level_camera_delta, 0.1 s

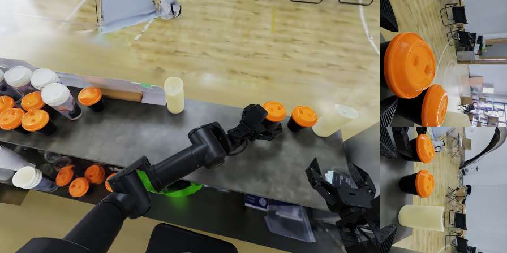R 421 544 194, 15 25 96, 99 0 -15, 95. L 328 636 402, 76 26 59, 61 0 -79, 95. Camera 678, 0 88 48, 100 0 0

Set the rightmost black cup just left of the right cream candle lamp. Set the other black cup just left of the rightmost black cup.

R499501500500500500499 L497498498500500500500
